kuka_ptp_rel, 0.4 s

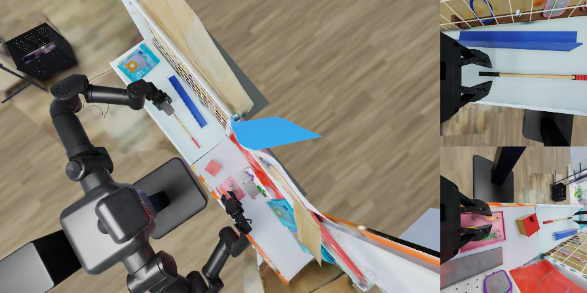R joints -4 -46 13 -114 8 25 80, 364 -201 49, 0 57 -82, 100 0 0, 25. L joints 71 93 49 -115 2 36 -61, 352 466 51, 2 6 -100, -99 -12 -3, 41. Camera 418 -52 1194, 6 10 -99, 84 -55 0

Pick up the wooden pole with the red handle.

R: GRIP(25.1)
L: PTP_REL {A1 0.29, A2 1.51, A3 -0.80, A4 2.93, A5 -3.97, A6 -7.20, A7 -2.24}
L: GRIP(40.2)
